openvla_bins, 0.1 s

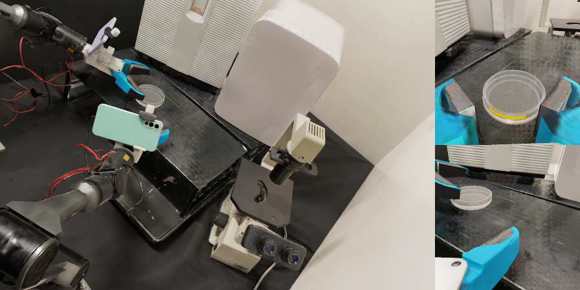R -206 -58 931, 8 -48 88, 91 39 13, 121. L -224 -192 1028, 82 43 39, -4 71 -70, 120. Camera 859, 34 -66 -67

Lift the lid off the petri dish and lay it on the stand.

126 127 128 128 128 127 223 128 129 128 128 128 129 222
